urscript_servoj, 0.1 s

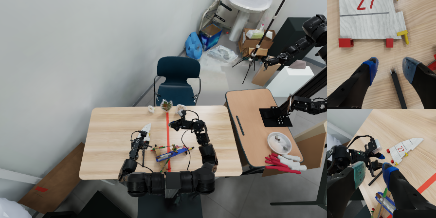R joints 40 24 -18 84 80 10 -74, 372 -22 304, 29 85 -45, 62 -52 -59, 21. L joints -18 -26 25 73 -29 -6 58, 334 172 50, 35 -12 -93, -34 -94 -1, 33. Camera -97 46 1329, 49 -3 -87, -4 -100 1
servoj([0.6908, 0.4104, -0.3089, 1.4727, 1.4005, 0.1828, -1.2861]) # right
rq_move(196) # right
servoj([-0.3208, -0.4625, 0.4449, 1.2730, -0.5056, -0.1010, 1.0192]) # left
rq_move(163) # left

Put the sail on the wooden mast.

servoj([0.7016, 0.3995, -0.2967, 1.4802, 1.4087, 0.1737, -1.2746]) # right
rq_move(194) # right
rq_move(162) # left
